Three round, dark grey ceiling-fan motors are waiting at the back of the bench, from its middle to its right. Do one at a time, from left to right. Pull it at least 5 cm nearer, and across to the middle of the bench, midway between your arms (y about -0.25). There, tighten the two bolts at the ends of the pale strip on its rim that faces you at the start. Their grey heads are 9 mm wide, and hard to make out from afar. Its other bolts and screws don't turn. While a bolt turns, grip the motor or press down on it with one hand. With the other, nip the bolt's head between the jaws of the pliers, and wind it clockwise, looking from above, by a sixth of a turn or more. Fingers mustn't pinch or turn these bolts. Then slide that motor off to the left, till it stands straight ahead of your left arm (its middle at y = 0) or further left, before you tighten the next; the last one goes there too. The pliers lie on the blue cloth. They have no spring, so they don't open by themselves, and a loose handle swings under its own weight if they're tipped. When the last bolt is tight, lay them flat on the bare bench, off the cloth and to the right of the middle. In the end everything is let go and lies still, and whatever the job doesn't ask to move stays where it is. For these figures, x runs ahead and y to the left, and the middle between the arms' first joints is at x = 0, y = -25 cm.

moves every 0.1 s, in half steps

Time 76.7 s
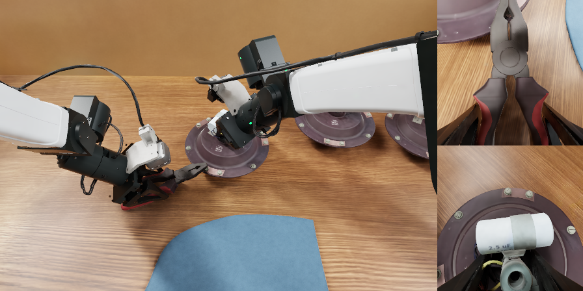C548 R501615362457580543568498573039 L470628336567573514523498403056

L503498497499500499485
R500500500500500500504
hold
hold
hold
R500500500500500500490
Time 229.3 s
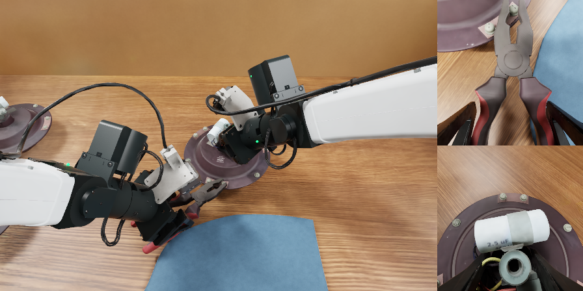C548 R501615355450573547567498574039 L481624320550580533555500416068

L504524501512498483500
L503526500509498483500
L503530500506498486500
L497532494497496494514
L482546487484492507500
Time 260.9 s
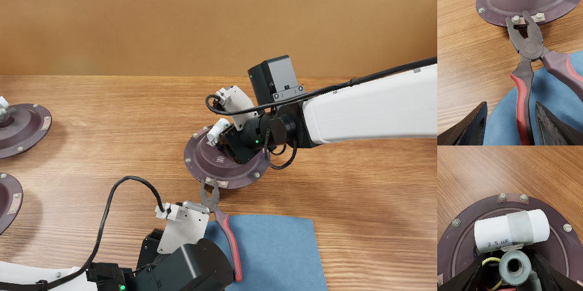C548 R501615355450573547568499574039 L485621307509560579596515477047

L531434515502494484500
L536460518492480483519
L542476521486466480519
L552492525484456474531
L549506525482452473523
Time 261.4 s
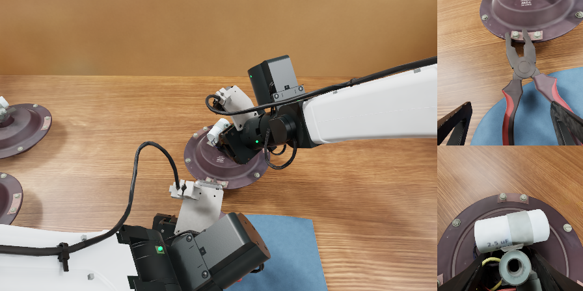C548 R501615355450573547568499574039 L490618310498568573599513491082

L541508519486460474516
L532506513491470476506
L522500509496482482500
L517498506499488487500
L515498505500494492500
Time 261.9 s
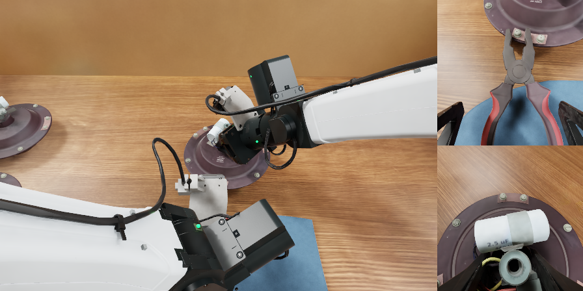C548 R501615355450573547568499574039 L493619311493572569600504506092

L514498506499496493500
L514496506
L511496503
L507498502
hold
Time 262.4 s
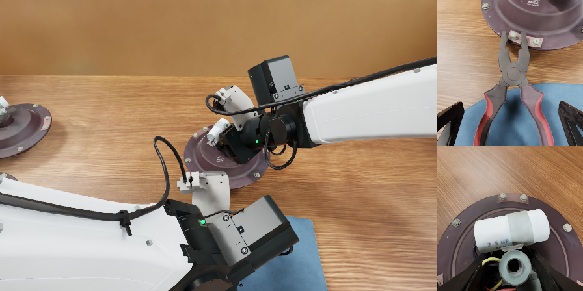C548 R501615355450573547568499574039 L494618312494572569600501508092

hold
hold
hold
L501510499
L501520496501502501500
L501530496
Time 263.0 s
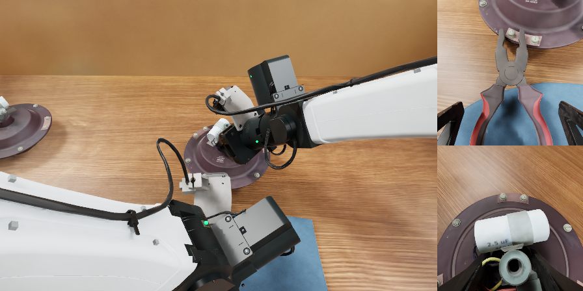C548 R501615355450573547568499574039 L495620313494572569600500508092

L496536493
L487542490
L483544488498502507500
L486532491500502506500
L489520494500502506500
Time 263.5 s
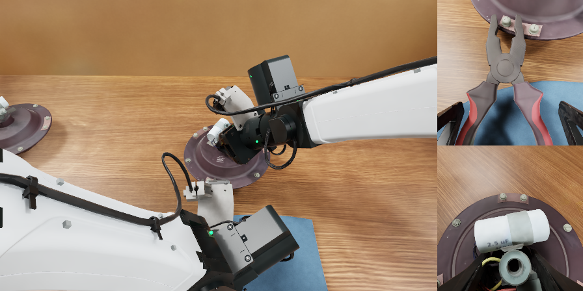C548 R501615355450573547568499574039 L496625313495572570600499508092

L490512493500502506500
L490512493
L490510493
L490508493
L490508493
L490508493
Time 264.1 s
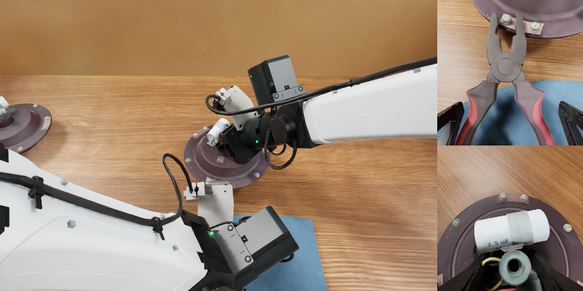C548 R501615355450573547568499574039 L496625313495572570600500508092

L490508493
L492506494
L496502499
L497500500
hold
hold
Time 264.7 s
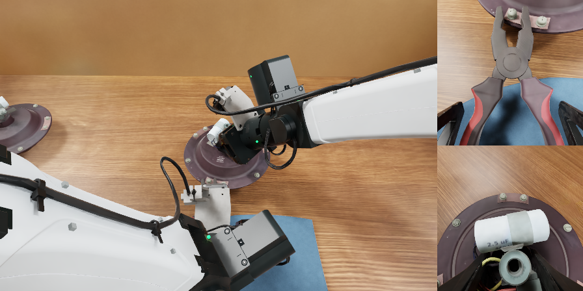C548 R501615355450573547568499574039 L495626312494572569600501508092

L500500500501502501463
L500500500500502500463
L500500500499500501482
L499500499499500501489
L500500500499500501488
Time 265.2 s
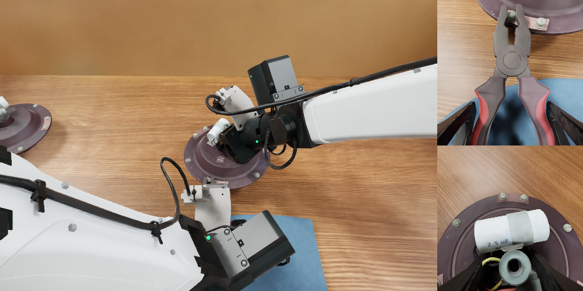C548 R501615355450573547568499574039 L495626312494571570600501507068

L500500500499500501488
hold
hold
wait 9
L501492499489500497504
L499484499479500495500
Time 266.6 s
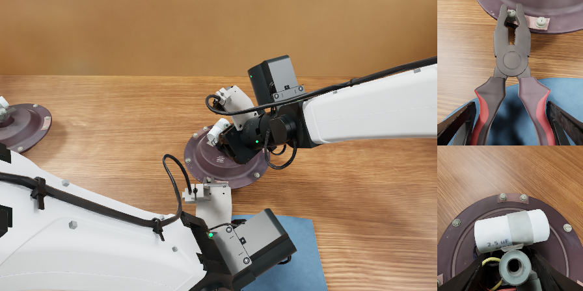C548 R501615355450573547568499574039 L495626312493573568600503507069

L496476499472508494500
L490470498472516491500
L480466502476532492500
L469468505482546493500
L455472510489562497500
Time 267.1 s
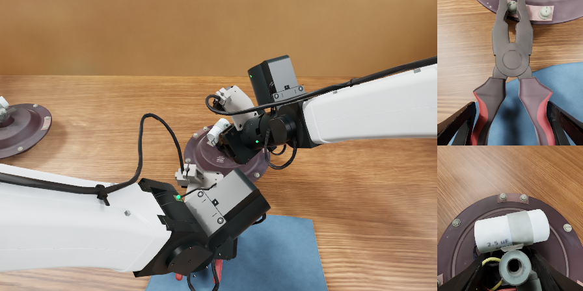C548 R501615355450573547568499574039 L491624312504586551599502489069

L449474516494572497500
L447478526500578500500
L448480533506584500500
L453480540509586497500
L457480544510586496500
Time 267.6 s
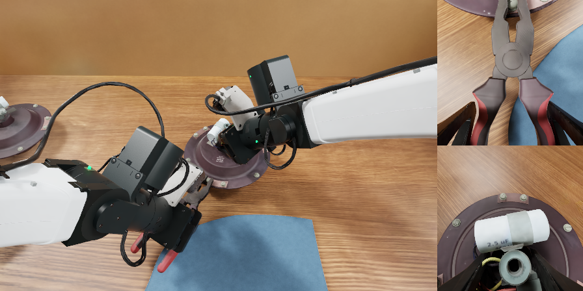C548 R501615355450573548568499573039 L480623316528589536581498442069

L467478549513584493500
L475478552511582495500
L483478552511574492500
L491478551511568492500
L496484542513556488500
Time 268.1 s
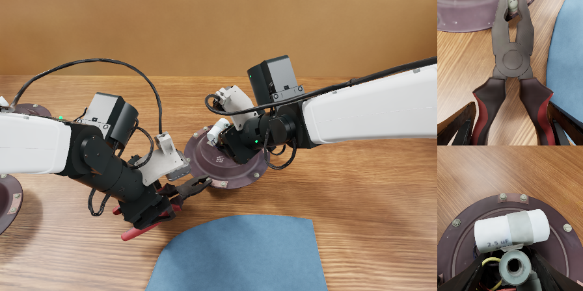C548 R501615355450573548568499573039 L473623324542589517546495412069

L501488535516546485500
L504496521516532479500
L508500511513522476500
L510496504510512479500
L510494499506508483500
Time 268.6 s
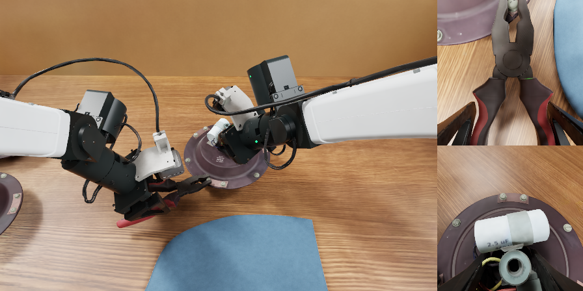C548 R501615355450573548568498573039 L471624327549586515531499405068

L510492496503504486500
L510492496502502487500
L511492495502502487500
L511492495502502487500
L511492495502502487500
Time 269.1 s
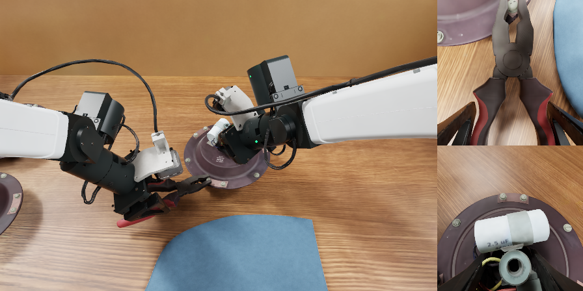C548 R501615355450573548568498573039 L471624327551585515531499405068

L511492495499502490500
L509492495499502493500
L509492495500502494500
L510492496500502494500
L509492495
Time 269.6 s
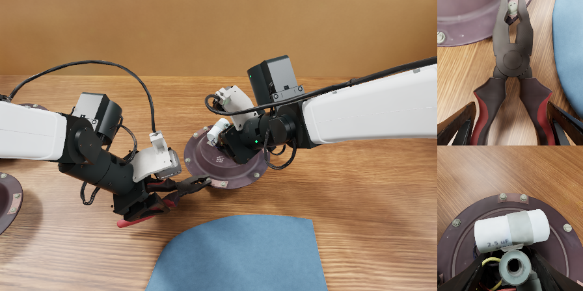C548 R501615355450573548568498573039 L471624327553584516531499405068

L507492496
L506494497
L506494497
L503502500502500493500
L501510504504500490500
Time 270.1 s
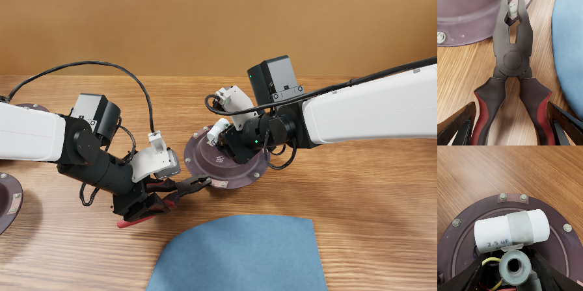C548 R501615355450573548568498573039 L472624327555582516531498405068

L501516504506502483500
L503522503507502479500
L503524503507502479500
L503528503506502480500
L503526503500502489508
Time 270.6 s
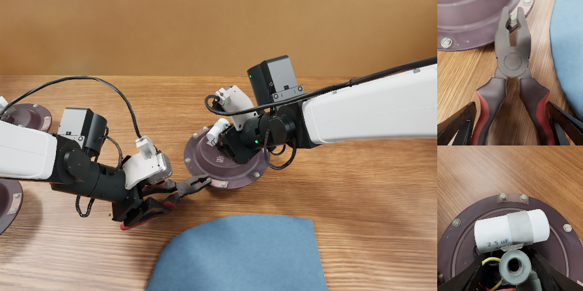C548 R501615355450573548568498574039 L472625328566572522531501405068

L501522501
L499518501494500506514
L499516501494500508500
L493520504496498513494
L486522514500496517488
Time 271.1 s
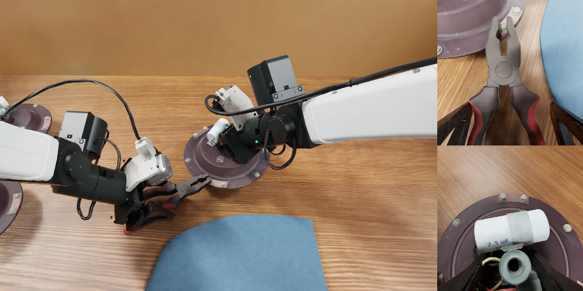C548 R501615355450573548568498574039 L474625326571568519528497404073

L484522515500494517493
L484522515500494517500
L484522515500494517500
L484522515500494517500
L483520514498494516500
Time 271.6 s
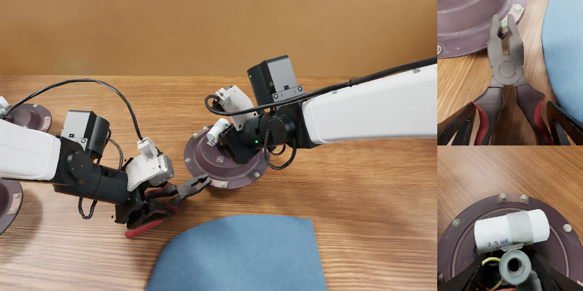C548 R501615355450573548568498574039 L474625327569570519528498404069

L484518512498494513500
L486514511501496510500
L487512510501496510500
L487508510501496507500
L490504507503498506500
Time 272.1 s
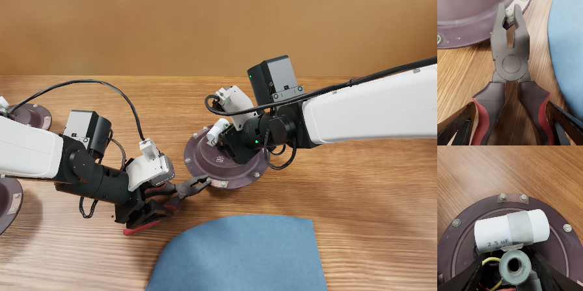C548 R501615355450573548568498574039 L473627327566573519530498405069

L496502504
hold
hold
hold
hold
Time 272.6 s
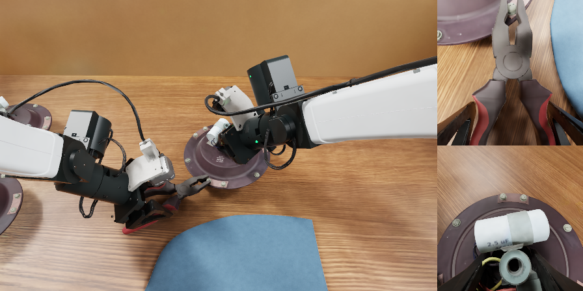C548 R501615355450573548568498574039 L472627327565574519531498405069

L501498501501502499471
L501498501501502499471
L501498501501502499472
L501498501501502499472
L501498501501502499472
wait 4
L501486501500500503526
